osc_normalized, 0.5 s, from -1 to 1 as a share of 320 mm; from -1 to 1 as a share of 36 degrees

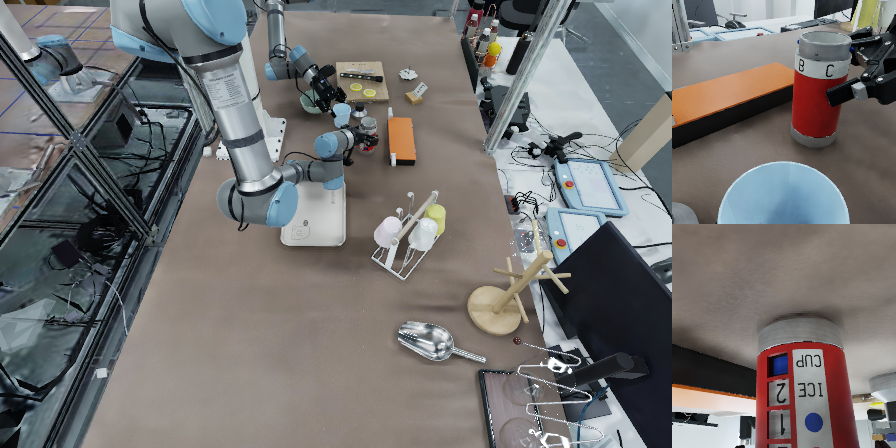R 477 -34 88, 49 76 -43, -84 54 1, 87. L 366 115 67, 64 -56 -52, -65 -76 0, 74. Camera 413 -1138 1000, -3 58 -81, 100 6 0

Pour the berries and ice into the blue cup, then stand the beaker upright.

[-0.091, -0.141, 0.138, 0.000, 0.000, 0.000, -1.00, 0.000, 0.000, 0.000, 0.000, 0.000, 0.000, 0.20]
